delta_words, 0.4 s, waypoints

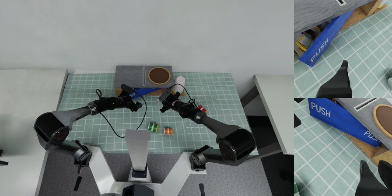R 113 772 467, -34 67 66, 69 -29 66, 21. L -56 785 451, 51 74 43, 78 -20 -59, 78. Camera 914, 1 85 52, 100 -2 0

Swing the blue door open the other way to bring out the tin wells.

R right 10 down 5 away 30 tipnear 13 ccw 12 tipright 6 close 17 L left 4 down 4 near 6 tipaway 7 ccw 13 tipright 8 close 4
